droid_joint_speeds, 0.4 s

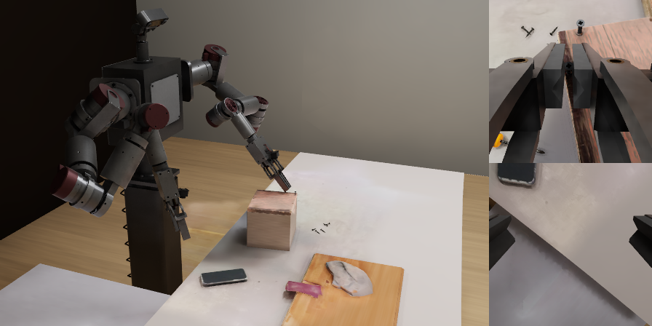R joints 136 -27 -88 -122 84 131 12, 313 -470 204, 29 -1 -96, 63 -75 20, 82. L joints 19 101 -8 -80 -30 99 -96, 464 55 171, 63 -3 -78, -6 -100 -1, 5. Camera 933 -1681 912, -32 88 -34, 94 34 0

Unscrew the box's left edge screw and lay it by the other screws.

[0.00, 0.00, 0.00, 0.00, 0.00, 0.00, 0.00, 0.00, -0.16, 0.07, 0.07, 0.09, -0.18, 0.06, -0.19, 1.00]
